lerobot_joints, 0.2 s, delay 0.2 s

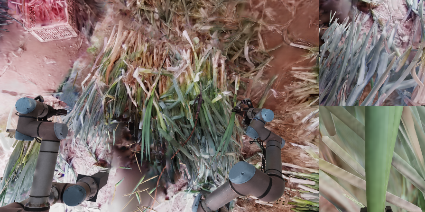R joints 67 -49 91 -131 -67 -5, 710 -498 423, 16 35 -92, 26 89 38, 20. L joints 96 -93 99 -95 -90 -9, 451 631 720, -1 0 -100, -26 97 1, 88. Camera 405 5 1937, 16 3 -99, 17 -99 0
{"right_j1.pos": 66.8, "right_j2.pos": -49.5, "right_j3.pos": 90.8, "right_j4.pos": -131.5, "right_j5.pos": -67.5, "right_j6.pos": -5.4, "right_grip.pos": 23, "left_j1.pos": 95.7, "left_j2.pos": -92.9, "left_j3.pos": 98.7, "left_j4.pos": -94.9, "left_j5.pos": -89.7, "left_j6.pos": -8.5, "left_grip.pos": 100}

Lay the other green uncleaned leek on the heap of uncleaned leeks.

{"right_j1.pos": 68.1, "right_j2.pos": -58.1, "right_j3.pos": 86.9, "right_j4.pos": -120.0, "right_j5.pos": -67.5, "right_j6.pos": -3.9, "right_grip.pos": 0, "left_j1.pos": 95.7, "left_j2.pos": -92.9, "left_j3.pos": 98.7, "left_j4.pos": -94.9, "left_j5.pos": -89.7, "left_j6.pos": -8.5, "left_grip.pos": 100}
